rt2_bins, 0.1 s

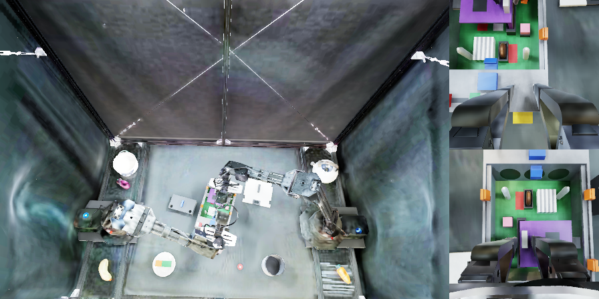R 113 -5 53, -36 10 -93, 24 97 1, 19. L -26 3 70, 53 -14 -83, -23 -97 1, 20. Camera -227 6 1251, 45 -1 -89, 2 -100 2

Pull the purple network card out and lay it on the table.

0 128 128 128 127 128 128 255 128 128 128 128 128 128 171
